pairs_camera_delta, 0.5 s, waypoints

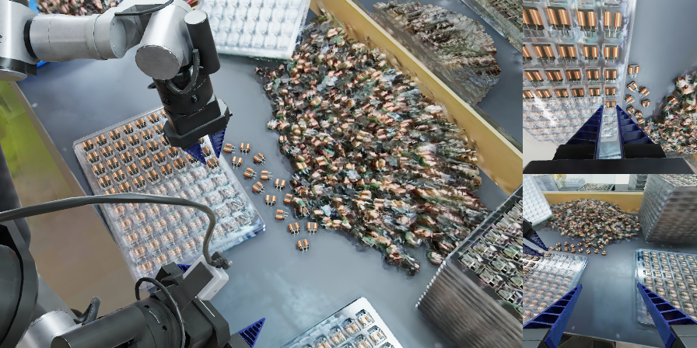R -37 178 813, 59 -17 79, 68 64 -37, 103. L -98 -34 1046, 14 59 80, 85 -48 21, 26. Camera 914, 0 -53 -85

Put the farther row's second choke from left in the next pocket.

L: position x=+13 y=-16 z=-11 rotation rx=+1.9 ry=+3.5 rz=+6.1 grip=-1
